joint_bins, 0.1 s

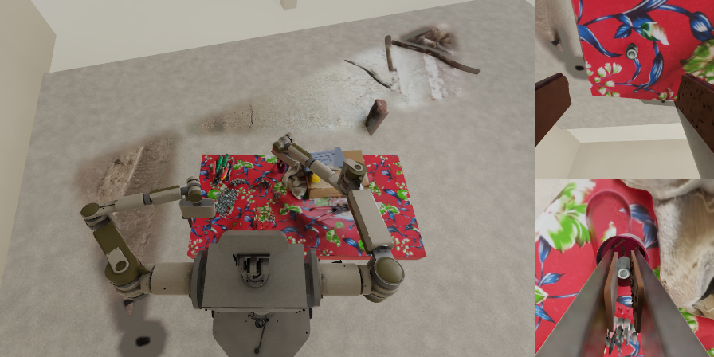R joints -13 95 -35 -102 -71 -103, 678 -114 77, 15 6 -99, -56 -82 -14, 9. L joints 15 46 -117 -90 94 -75, 301 289 120, -27 7 -96, 2 -100 -8, 84. Camera -117 -29 1349, 48 0 -88, 1 -100 1

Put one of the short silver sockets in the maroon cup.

127 129 132 129 130 125 0 128 128 128 128 128 128 255
